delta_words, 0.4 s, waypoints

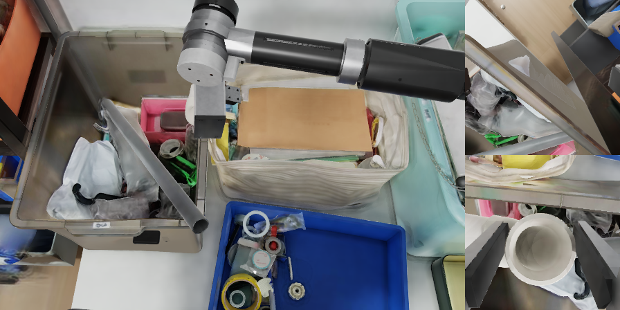R -50 599 409, -11 97 20, 3 20 -98, 37. L -459 618 310, -1 100 -2, -70 1 71, 82. Camera 998, 0 88 47, 100 0 0

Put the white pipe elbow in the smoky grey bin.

R left 11 down 2 away 7 tipleft 1 close 17
